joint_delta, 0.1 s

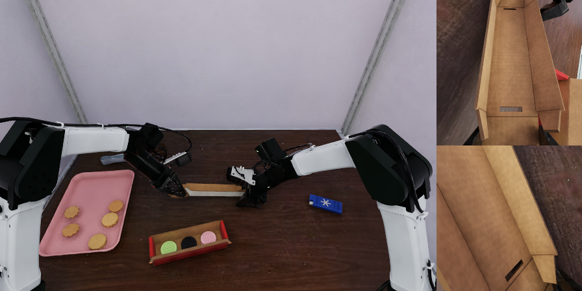R joints 33 121 74 -12 -27 -40, 361 -78 15, 13 63 -77, 98 -17 2, 72. L joints -25 119 85 -47 46 23, 324 113 80, -21 -70 -68, -72 -37 59, 51. Camera -161 -2 665, 77 0 -64, 0 -100 0

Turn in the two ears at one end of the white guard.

R501510517495463481501 L492561601384433615468
